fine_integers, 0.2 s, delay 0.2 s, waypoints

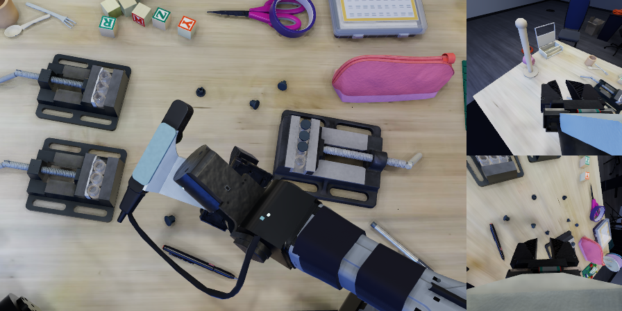R 235 -43 113, 51 10 -85, 78 -46 42, 37. L 207 427 207, 72 60 -34, 64 -77 1, 33. Camera 8 -2 859, 33 -7 -94, -1 -100 7
23453,-4333,11325,24188,15123,7554,3688,20689,42681,20720,-21603,-7884,-15166,3260

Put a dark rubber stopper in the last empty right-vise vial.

21161,-574,10263,21360,19668,4544,3734,20670,42668,20692,-21626,-7829,-15170,3226
